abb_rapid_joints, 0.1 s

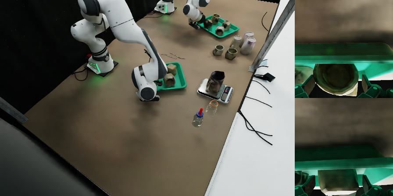R joints -12 33 -4 -119 36 104 18, 414 -502 40, -41 68 -61, -86 -51 0, 90. L joints -17 30 -20 -126 74 110 24, 491 399 46, 37 74 -56, -89 46 1, 90. Camera 853 -1139 865, -37 48 -79, 84 54 -6
T_ROB_R: MoveAbsJ [-12.5,33.0,-3.8,-119.0,36.0,103.6,17.8], vmax, fine, tool0;
T_ROB_R: g_MoveTo 90.0;
T_ROB_L: MoveAbsJ [-17.5,30.5,-19.5,-126.4,74.2,109.7,24.5], vmax, fine, tool0;
T_ROB_L: g_MoveTo 89.8;

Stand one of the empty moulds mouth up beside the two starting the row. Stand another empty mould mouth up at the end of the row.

T_ROB_R: MoveAbsJ [-12.2,34.6,-3.4,-118.9,36.7,105.1,17.2], vmax, fine, tool0;
T_ROB_L: MoveAbsJ [-17.5,32.5,-18.7,-125.5,75.5,110.3,23.4], vmax, fine, tool0;
